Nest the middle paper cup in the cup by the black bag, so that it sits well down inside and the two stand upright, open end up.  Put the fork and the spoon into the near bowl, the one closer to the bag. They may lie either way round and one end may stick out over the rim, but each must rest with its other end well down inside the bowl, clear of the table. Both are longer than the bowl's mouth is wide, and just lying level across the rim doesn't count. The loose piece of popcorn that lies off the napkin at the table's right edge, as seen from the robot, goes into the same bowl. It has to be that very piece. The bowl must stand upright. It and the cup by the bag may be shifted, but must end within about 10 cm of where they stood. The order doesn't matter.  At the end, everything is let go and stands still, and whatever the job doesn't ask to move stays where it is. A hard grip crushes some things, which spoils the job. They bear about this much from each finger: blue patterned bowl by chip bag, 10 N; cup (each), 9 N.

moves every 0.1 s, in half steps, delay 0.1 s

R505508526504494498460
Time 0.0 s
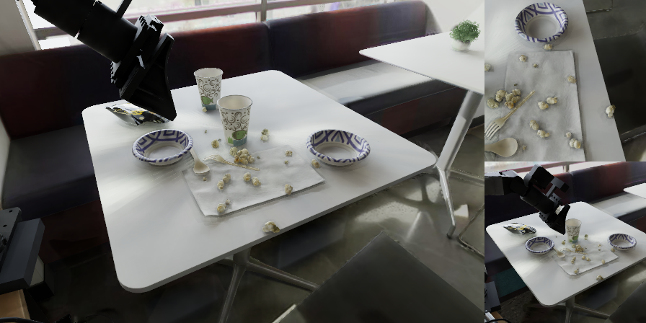C536 R467554361569569523530502405073

R510516549507490495460
R508532572510484497471
R503558580509484505493
R499580583507482511509
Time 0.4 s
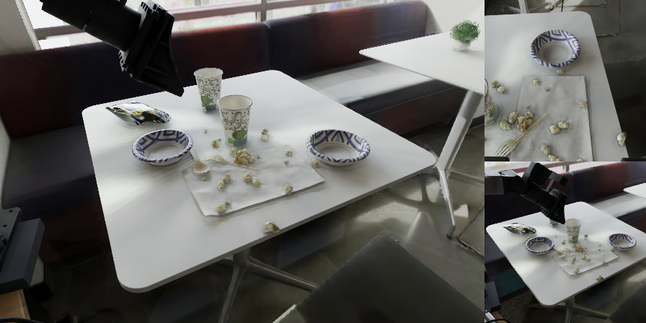C536 R471550368574559531536504407027

R494580555504488516500
R492580555504488516500
R497574565507486511500
R499580583507482509500
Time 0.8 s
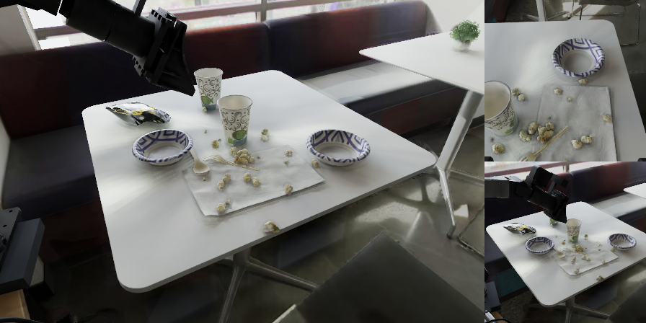C536 R474553379574555539543507410030

R490582555502486516500
R488584554502486516500
R492576555503486512500
R493576563503484512500
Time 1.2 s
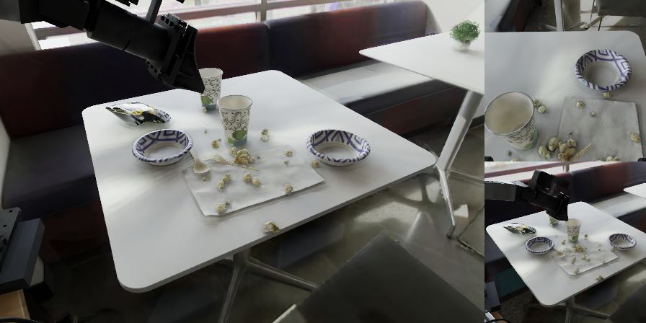C536 R476557389572551547550510414030

R488584554500486514500
R486578538500488514500
R483572530498490514500
R485568526498492514500
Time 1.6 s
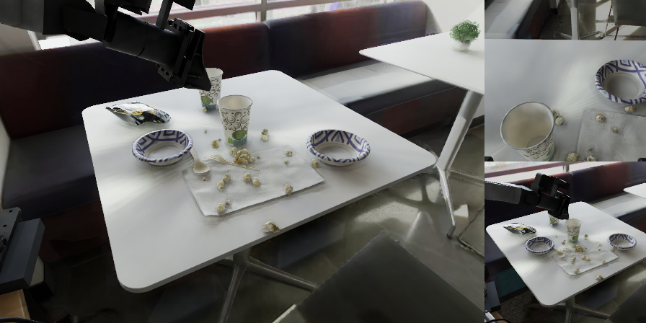C536 R478560397570547554555512417030

R485568526498492514500
R484568522498492514500
R484568520496492515500
R484568518496492515500
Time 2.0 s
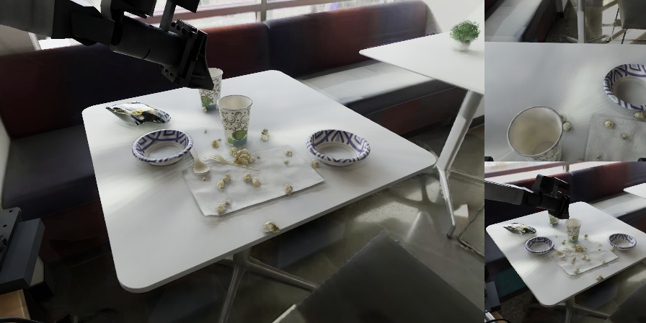C536 R478561401569545556557513419030

R484568520496492515500
R484564516496494515500
R483562510496494515500
R483560506496496515500
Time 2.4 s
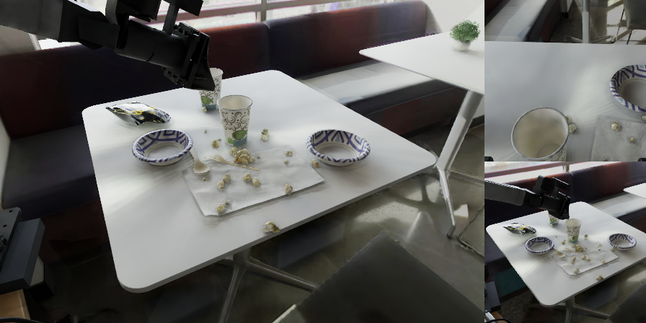C536 R479563403568545558559514420030

R482558504496496515500
R482560502494496515500
R482560502494496515500
R484552502493498513500
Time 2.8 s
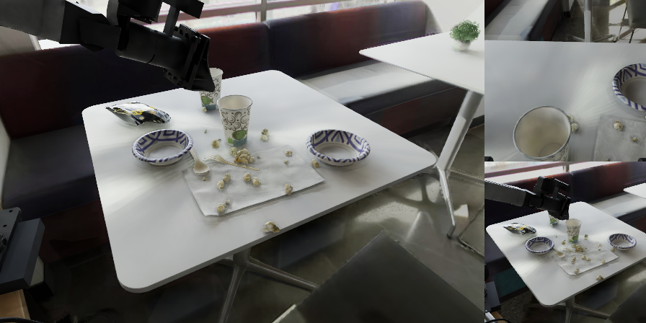C536 R478563404567545559559514421030

R488532501497498508500
R494510501
hold
hold
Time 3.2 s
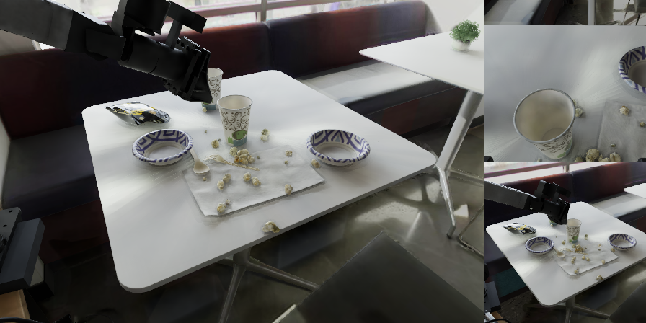C536 R476570404564550558560516421030

hold
R519508512
R537518526
R559522543
R573506554503502494500
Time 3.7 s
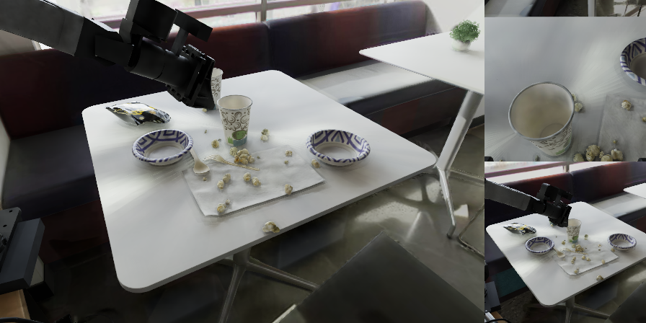C536 R478576405562554557559516421030

R568482552507502489500
R568480552507502489500
R570484550507502489500
R568488547505502491500
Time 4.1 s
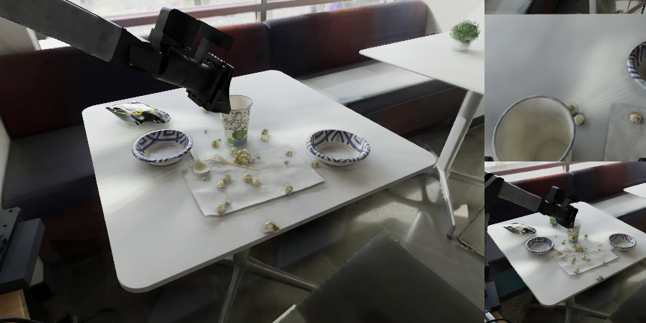C536 R487580413562554558559516421030

R557494538503502492500
R548490533505502491500
R542490529505502491500
R537486526505502491500
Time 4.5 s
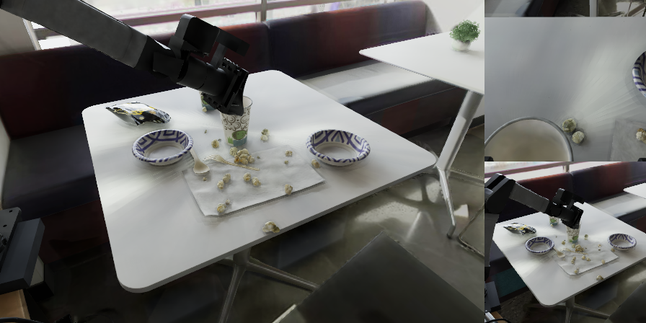C536 R493584417562554558559517421030

R533482520503502492500
R528482517503502492500
R528484517503502492500
R528486517503502492500
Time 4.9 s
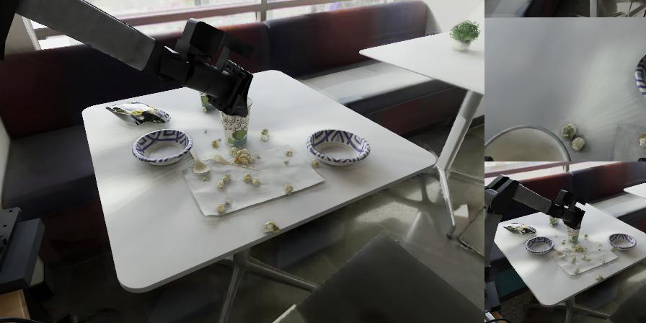C536 R495586419562553558559517421030

R528490517503502492500
R526492517503502492500
R524488513503502494500
R521482512503502494500
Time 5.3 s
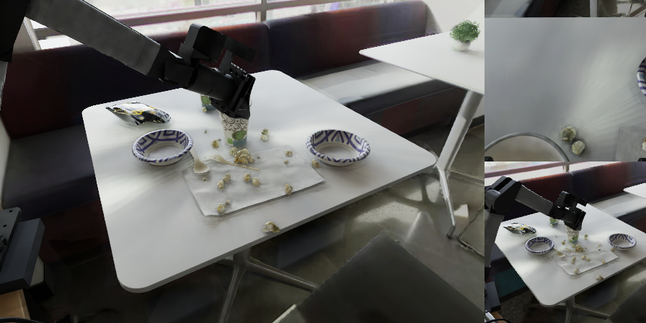C536 R497588420562553558559517421030

R521474512503502492500
R521472512503502492500
R521472512503502492500
R521472512503502492500
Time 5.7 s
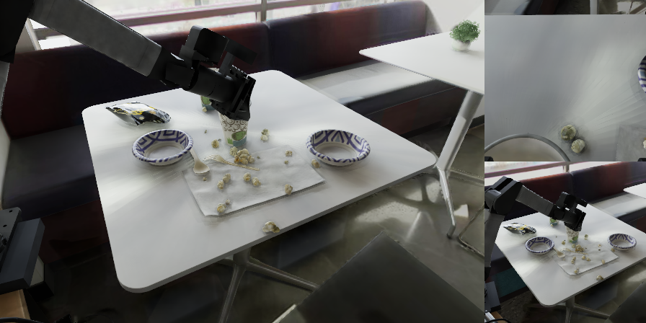C536 R497589420562553558559517421030

R517478508503502494500
R510488503
R506496501
hold
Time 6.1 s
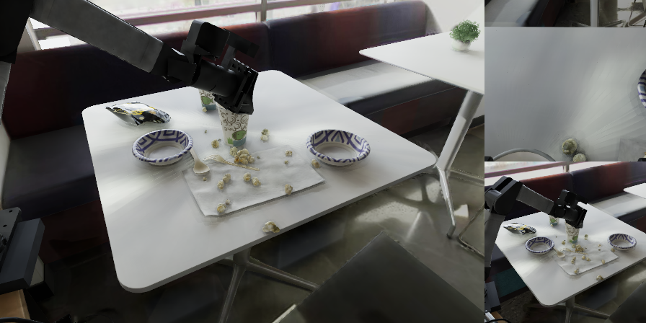C536 R499586422563550559560517422030

hold
hold
hold
R502498498500500498477
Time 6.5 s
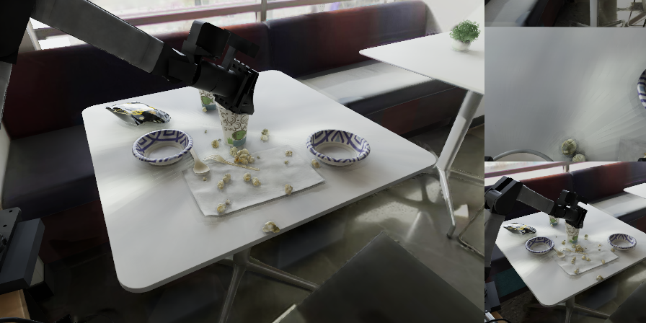C536 R499586422563550559560517422030

R500500498500500498477
R500500498500500500490
R498504498
R498504498
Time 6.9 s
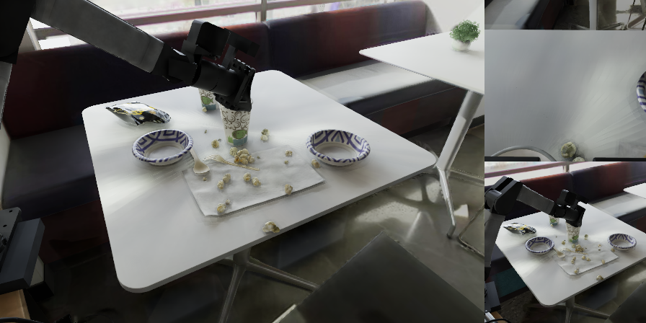C536 R500585422564549559560516421005

R498504498
R498504498
R498504498
R498504498
R498504498
R498504498
R498502498
R498504498
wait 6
R498476496502500496500
R496450496505500491500
R494410497510500485500
R492372497514500480500
R481356512514496480500
R471362528514494482500
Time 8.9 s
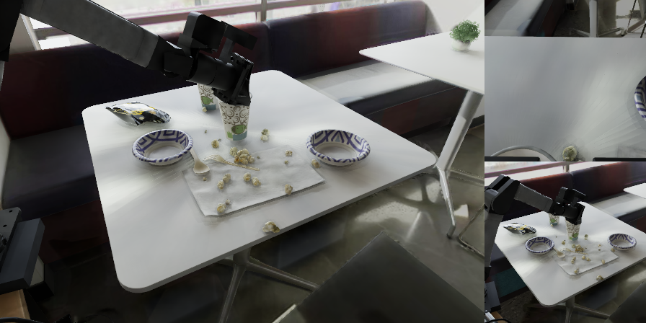C536 R499579422565547560560516422005

R458384553509488487500
R451398566507486491500
R453400568507486491500
R455398568507488489500
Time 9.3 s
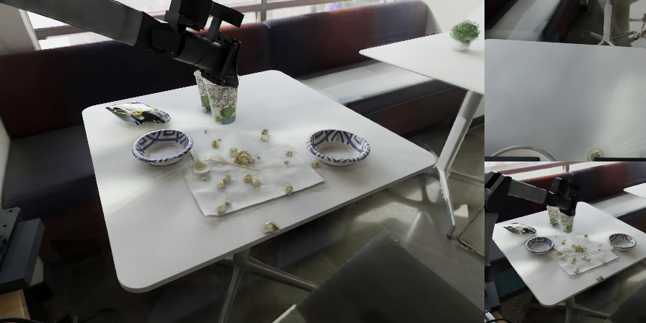C536 R491572429560548564566516426005

R457400565507488491500
R455404568505488493500
R473420547507492491500
R475432549507492493500
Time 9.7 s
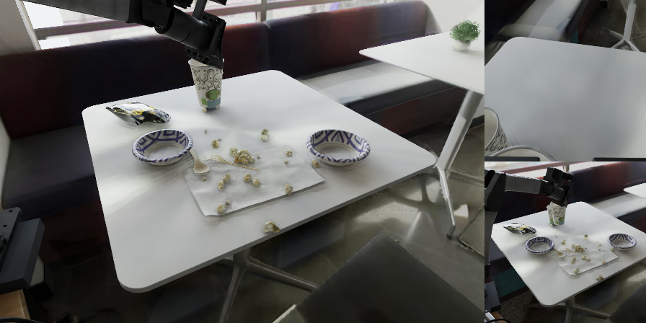C536 R482563439554549568572516432005

R473450545504494498500
R472452550502492498500
R472456552504492498500
R482466538504496498500
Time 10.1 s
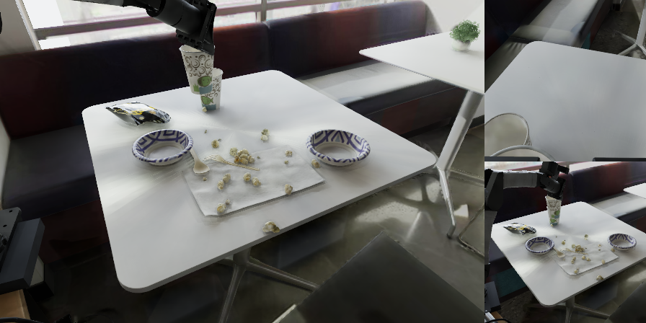C536 R476557445550550571575515436005

R489470529504498500500
R493472525504498500500
R493470527
R491470527504498498500
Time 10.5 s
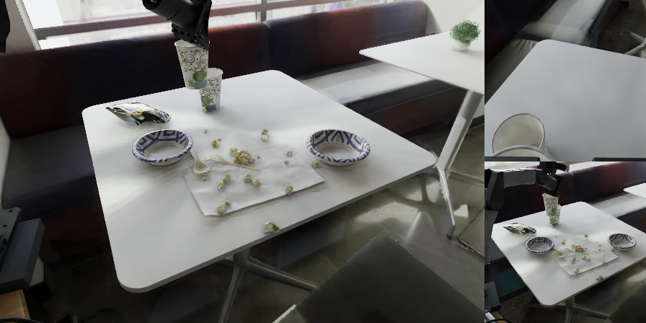C536 R474556449548551572577515438005

R489472525
R491474523504498498500
R493474523
R496474521
